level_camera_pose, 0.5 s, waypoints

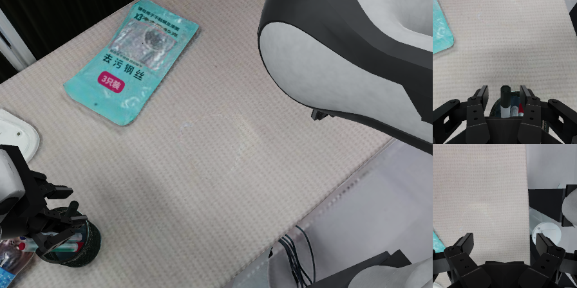R 106 502 288, 4 100 -5, 56 -6 -83, 85. L -226 664 170, 42 87 26, 54 -1 -84, 44. Camera 790, 0 92 38, 100 0 0
R527625322504600495556494417085 L443666293542587526554499416044

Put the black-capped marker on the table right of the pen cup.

L443665292542587527554500416044
